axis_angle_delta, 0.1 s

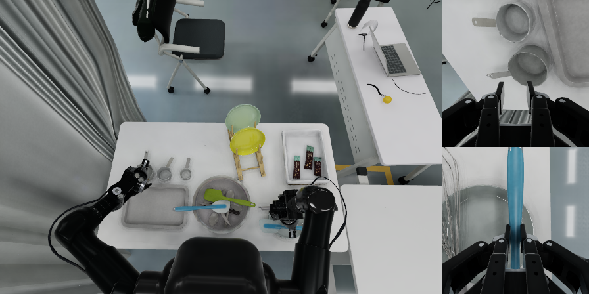R 235 -319 77, -15 -34 -93, -99 3 15, 16. L 443 358 166, 45 14 -88, -85 37 -37, 30. Camera 75 -9 1268, 41 2 -91, 4 -100 -1

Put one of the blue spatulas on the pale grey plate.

right position: -0.3 -0.2 -2.9; rotation: 0.00 0.78 0.62 1.6; gripper: 0.0
left position: 0.0 0.0 0.0; rotation: 0.43 -0.12 0.90 0.1; gripper: 3.0
